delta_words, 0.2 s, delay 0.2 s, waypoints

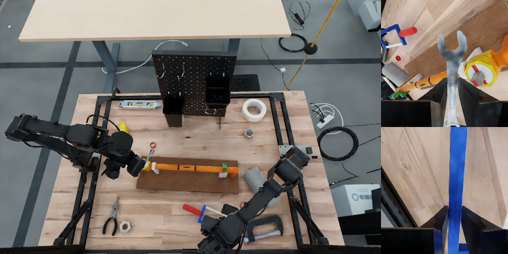R 100 989 27, 1 100 1, 38 -2 92, 13. L -214 833 255, 52 84 -13, -65 49 58, 11. Camera 1029, -3 89 45, 100 3 0

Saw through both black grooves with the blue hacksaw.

R up 4 ccw 1 close 13 L down 15 near 25 tipaway 3 cw 6 tipright 7 close 11
